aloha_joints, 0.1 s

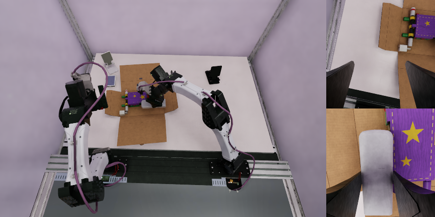R joints 44 131 113 -46 -27 -44, 338 98 73, -3 60 -80, 100 7 1, 49. L joints 13 48 58 -50 1 -1, 235 357 230, 76 17 -63, 22 -98 1, 86. Camera -187 29 930, 49 1 -87, 3 -100 0
[0.226, 0.836, 1.014, -0.864, 0.021, -0.009, 0.99, 0.764, 2.278, 1.964, -0.800, -0.478, -0.764, 0.56]

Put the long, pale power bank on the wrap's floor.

[0.226, 0.836, 1.014, -0.864, 0.021, -0.009, 1.00, 0.774, 2.280, 1.946, -0.778, -0.540, -0.795, 0.06]
